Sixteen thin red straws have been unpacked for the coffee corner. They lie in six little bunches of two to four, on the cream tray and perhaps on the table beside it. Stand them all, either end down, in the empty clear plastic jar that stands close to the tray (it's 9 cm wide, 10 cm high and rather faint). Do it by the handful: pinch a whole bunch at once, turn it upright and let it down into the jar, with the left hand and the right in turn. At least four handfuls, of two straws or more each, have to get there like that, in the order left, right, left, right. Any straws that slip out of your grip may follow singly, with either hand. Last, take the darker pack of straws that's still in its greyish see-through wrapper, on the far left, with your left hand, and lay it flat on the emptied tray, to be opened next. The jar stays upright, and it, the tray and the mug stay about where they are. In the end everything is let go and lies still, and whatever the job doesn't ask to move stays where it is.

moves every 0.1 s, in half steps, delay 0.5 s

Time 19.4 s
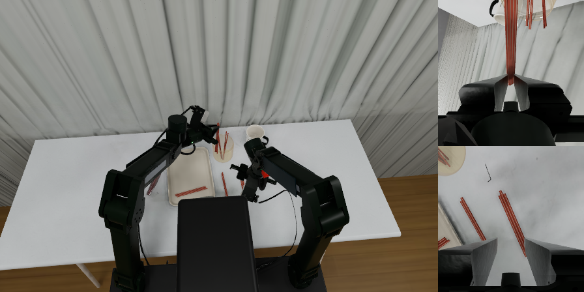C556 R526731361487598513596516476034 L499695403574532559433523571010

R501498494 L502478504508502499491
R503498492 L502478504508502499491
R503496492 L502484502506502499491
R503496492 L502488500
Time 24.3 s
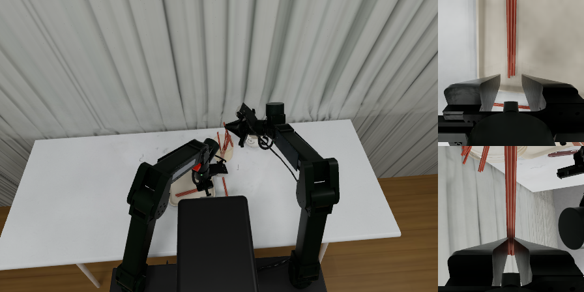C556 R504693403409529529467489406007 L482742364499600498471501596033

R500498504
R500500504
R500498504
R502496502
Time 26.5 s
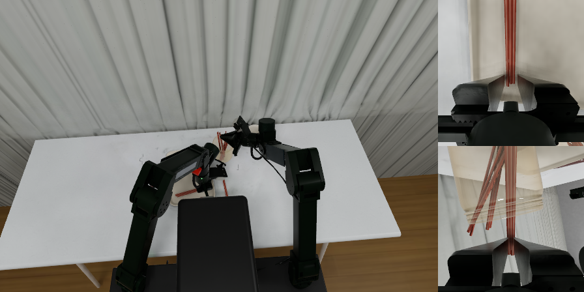C556 R501717406407522529466480408007 L482748364499600499471500596014

R500506496 L500508496
R500504496 L500508496
L500480498
L502452500
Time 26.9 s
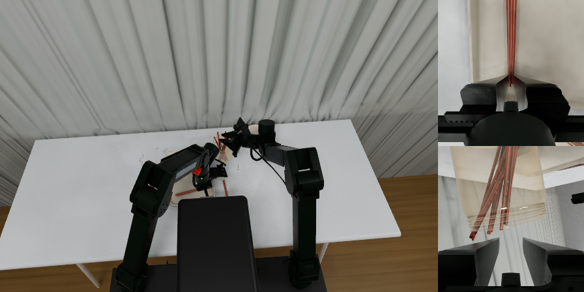C556 R501718407407522530466482408029 L482748364499600499471500596007

R523488486 L509404513502498484494
R545476474502500496500 L517366530509496471494
R553476451527488468500 L526360545513494451494
R547486430552476441500 L530374547514496439494
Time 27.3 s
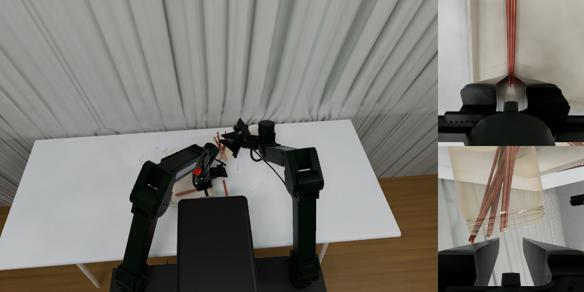C556 R501719406407522530466481408029 L482748364499600499471501596007

R531510423564464422500 L537386552515496431494
R523526428566456414500 L542386562517496427494
R513536427563444414500 L549390571517496423494
R509532429558436415500 L549394575518496421494
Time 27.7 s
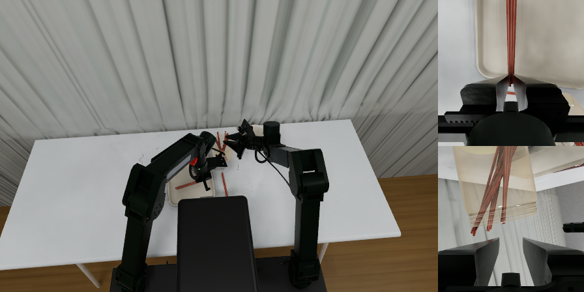C556 R506716403408524530466485407029 L484732368511599501470502595007

R509534429550428418500 L553404579518496419494
R509534429544422420500 L552414583516496419494
R509538429535416425500 L550428585515498423494
R509538429529412426500 L548436585513498427494
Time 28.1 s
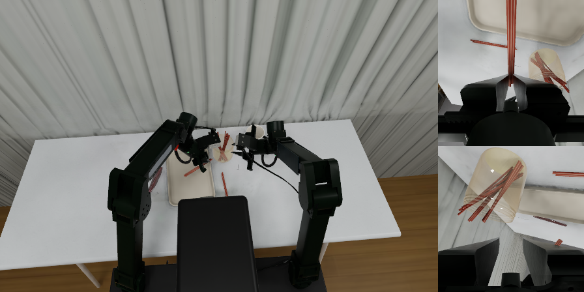C556 R512716390420555525493533406029 L489712378551586509468509594007

R508540432521406430500 L540454570509498451494
R506542434513404431500 L531466555507500473494
R508552432502406438500 L517474532505500488494
R511558431493412443500 L507482511503500494494
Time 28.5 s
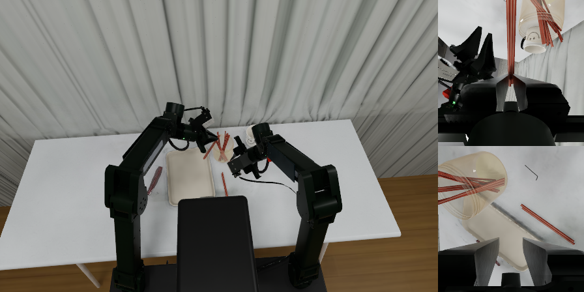C556 R512723377447583516555548431029 L498698393585550519470516594007

R511554445494442461500 L502486502
R512546459496470480500 L502486502
R510524479497488492500 L502488502
R505506492498496496500 L504488502
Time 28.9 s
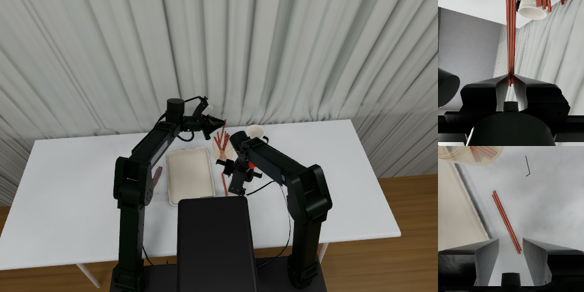C556 R511731365480598507596521484029 L504693406595524522473520594007

R505498494 L502490502
R505498494 L500494500
R505498492 L500496500
R505498492
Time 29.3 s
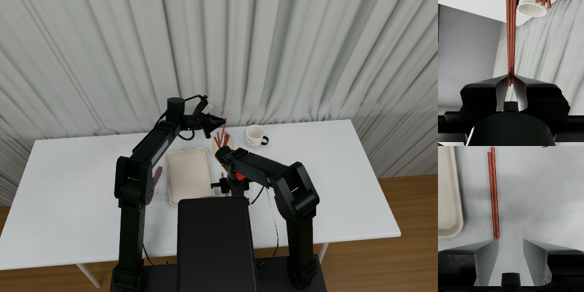C556 R512741356500600500599500516029 L505693406595523522473521594007

R505498492
R503498494
hold
hold
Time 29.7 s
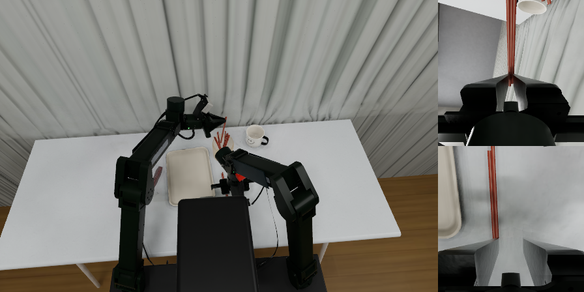C556 R512741356500600501599500517029 L505692407595522522473520594007

hold
hold
L500522496
L499544494
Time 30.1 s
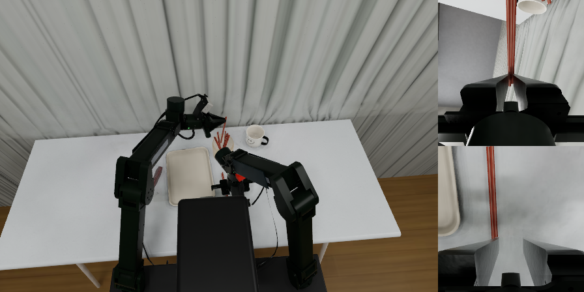C556 R512741355501600500599499517029 L505692407595522522473520594007

L497580492
L499604492
L499604494
L498584496
L500556498
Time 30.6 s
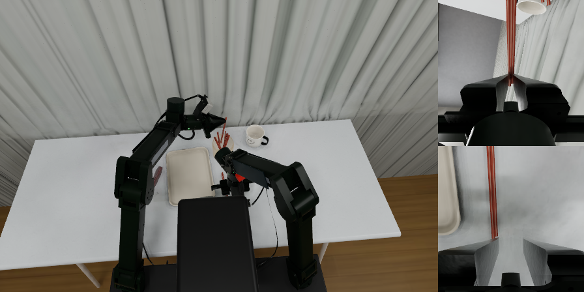C556 R512741355501600500599499517029 L505692407595522522473519594007

L500544498
L500528498500500500522
L498516498500500500522
L498510498500500500516
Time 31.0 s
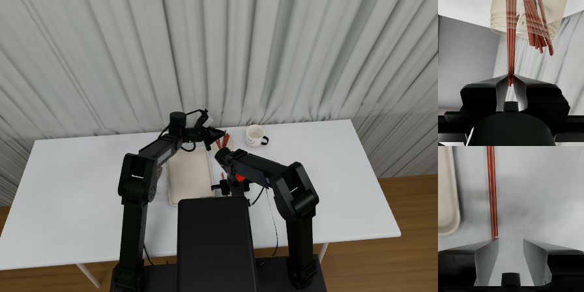C556 R512741355501600500599499517029 L504711404595522522474520594007

L500510498
L500510498
L500512498
L500508498
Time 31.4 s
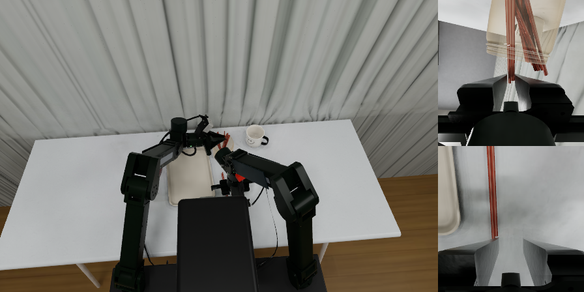C556 R512741355501600500599499517029 L504717404595521522474519595019

R482510500 L500506498
R464520499
R464536499 L473490491
R474544502 L447480485
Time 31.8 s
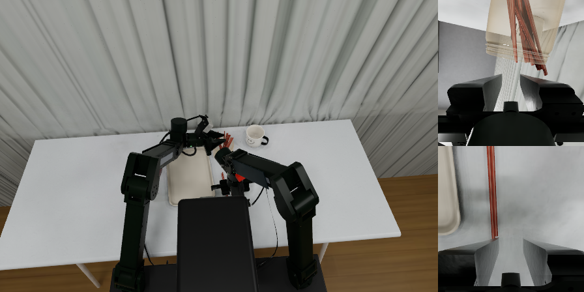C556 R512741355501600500599499517029 L504717404595521522474518595028

R485540505 L406474471487496515500
R492532503 L377474462473494530500
R496518504 L376496450455488548505
R498512504 L383520443444482559505
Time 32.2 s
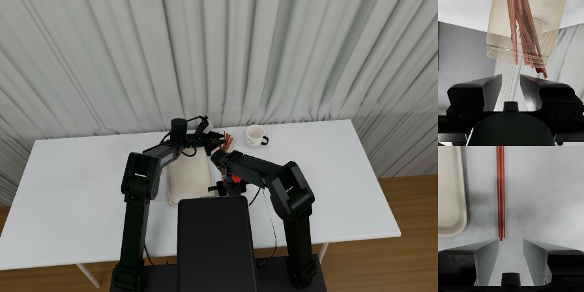C556 R510743354502600499598498518029 L504718404595522522474519595028

R498512504500502500471 L385534439442476565510
R498512502500502500471 L385536437443472567508
R498512502500502500485 L385540439449468567511
R498510498 L383540443453462570508
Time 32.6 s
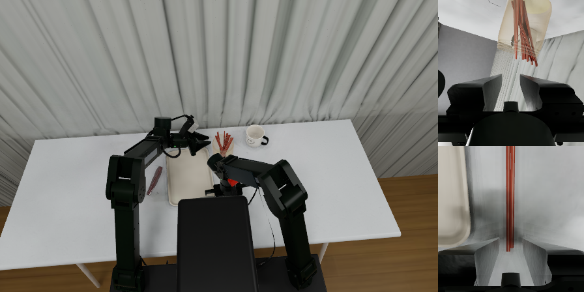C556 R507749354502600499598499518029 L486714399591535522468528590029

R500482500 L389544447457456570511
R502458502 L391546447461452573508
R504414516501520514497 L396552450471454568507
R507386529504540524497 L400560452478458560500
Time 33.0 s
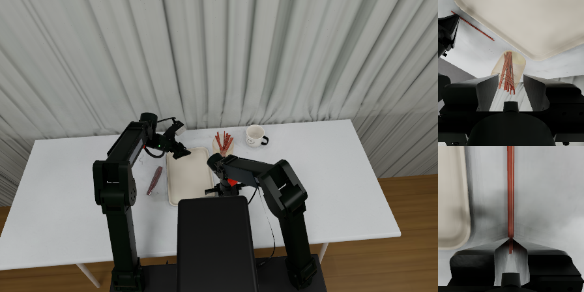C556 R507749355502600501598498518004 L465720389565574514441539570040

R508388541502564538497 L427550469490474537500
R504402543499578548497 L449538483498486520500
R499416548491584557497 L473518493501494508500
R495418556488586563497 L486502499
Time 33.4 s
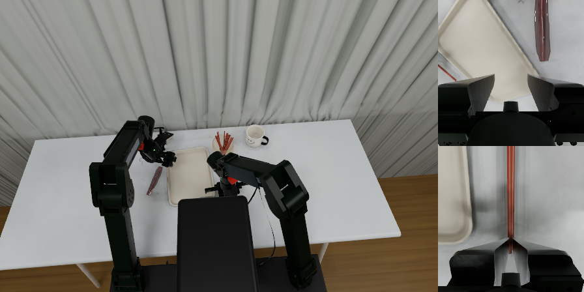C556 R507744355501600500599499517004 L444730379523597503411520542052

R492422562480584566497 L496496500
R488422565475582570497 L496496498
R487426569467578571497 L496494498
R485426573463574575497 L496494498
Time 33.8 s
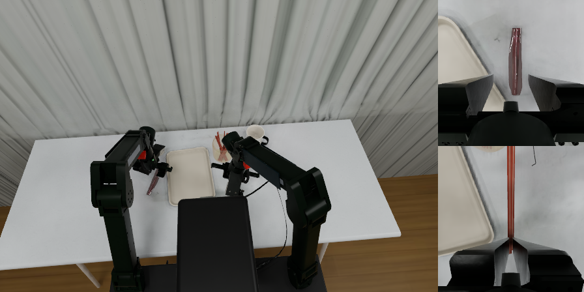C556 R509725362482598506597519484005 L434739373502600497404503528054

R485432575454568578497 L496496498
R483438575448562579497 L498496500
R481442575444554581497
R479442574442548583497
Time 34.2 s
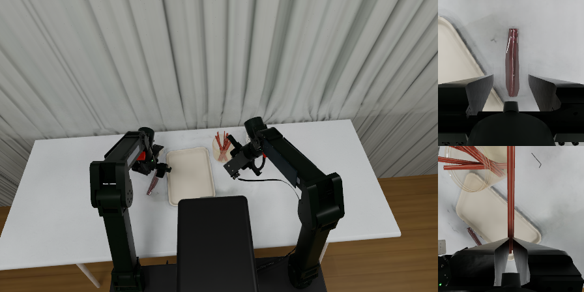C556 R509709374448584516554547430005 L432740373501600498404502527054

R474448580442538579497
R472454584445528575497
R471470570463516551497
R475476556481508530497
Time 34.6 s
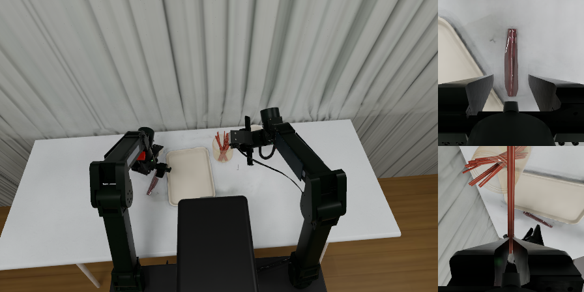C556 R508699388423559524497534406005 L432740373500600498404501527054

R485482531495504514497
R493488511499500506497
R497490506
R499494506
